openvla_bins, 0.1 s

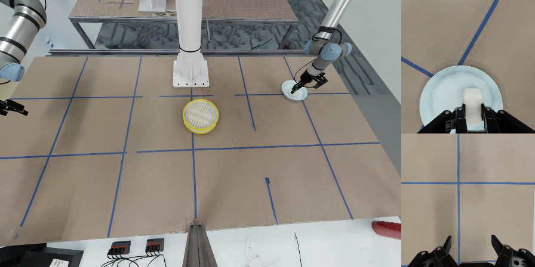R -889 -94 688, -8 37 93, -100 2 -9, 87. L 669 -303 1015, -4 41 91, -84 47 -25, 30. Camera 810, 4 -41 -91

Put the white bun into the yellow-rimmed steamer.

128 128 128 128 128 128 255 119 124 113 128 128 128 0
